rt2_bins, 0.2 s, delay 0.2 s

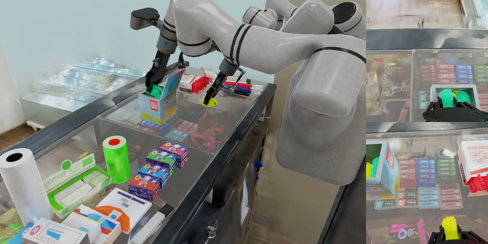R 367 -145 21, 43 -1 -90, -3 -100 0, 24. L 486 34 114, 38 0 -92, -1 -100 0, 23. Camera 9 683 463, 42 -75 -51, -87 -49 0

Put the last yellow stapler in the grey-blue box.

0 128 128 128 128 128 128 200 128 128 128 128 128 128 196
